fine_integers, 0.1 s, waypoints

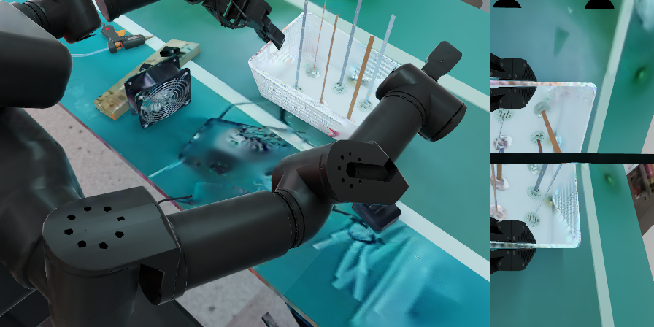R 743 -244 95, 57 24 -79, 6 -97 -25, 8. L 726 120 95, 49 -19 -85, 5 -97 25, 8. Camera -14 -456 914, 41 38 -83, 68 -74 -1
74303,-24367,9477,-27442,346,-8711,762,72643,11992,9479,28112,1680,7339,842

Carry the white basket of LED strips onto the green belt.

74597,-24444,9362,-27455,366,-8854,0,72719,11976,9123,28098,1511,7352,0
